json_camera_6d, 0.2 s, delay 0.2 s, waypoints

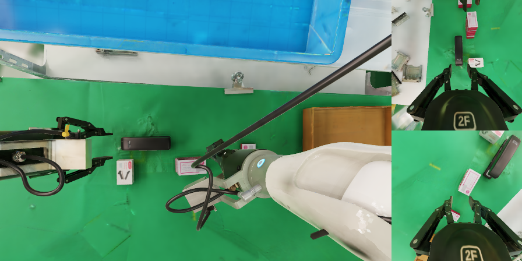R 46 83 615, -23 8 97, -49 -87 -5, 49. L -194 34 569, 45 -1 89, 1 100 1, 46. Camera 679, 9 1 -100
{"right": {"position": [0.046, 0.083, 0.615], "rotation": [-0.839, 0.487, -0.243, -0.491, -0.870, -0.048], "gripper": 0.049}, "left": {"position": [-0.194, 0.034, 0.569], "rotation": [0.893, -0.004, -0.451, 0.009, 1.000, 0.010], "gripper": 0.046}}

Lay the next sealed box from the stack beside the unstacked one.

{"right": {"position": [0.032, 0.083, 0.605], "rotation": [-0.901, 0.357, -0.247, -0.357, -0.933, -0.044], "gripper": 0.050}, "left": {"position": [-0.194, 0.034, 0.569], "rotation": [0.892, -0.005, -0.451, 0.010, 1.000, 0.010], "gripper": 0.047}}
